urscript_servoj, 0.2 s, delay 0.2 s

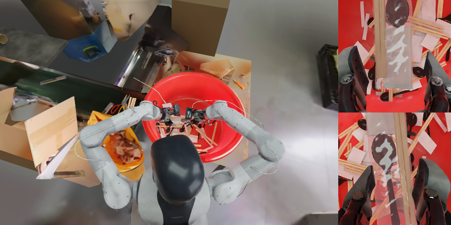R joints 52 -39 -54 -105 1 -41 23, 438 -137 220, 22 66 -72, 98 -13 17, 47. L joints -18 -58 18 -96 2 -30 -26, 436 -46 221, 10 -70 -71, -99 1 -15, 73. Camera -103 20 1257, 50 -3 -87, -6 -100 0
servoj([0.9151, -0.6870, -0.9508, -1.8320, 0.0210, -0.7143, 0.3956]) # right
rq_move(159) # right
servoj([-0.3191, -1.0067, 0.3227, -1.6719, 0.0262, -0.5162, -0.4609]) # left
rq_move(108) # left

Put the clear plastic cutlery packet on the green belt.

rq_move(246) # right
servoj([-0.2890, -1.0045, 0.3016, -1.6683, 0.0413, -0.5137, -0.4777]) # left
rq_move(217) # left
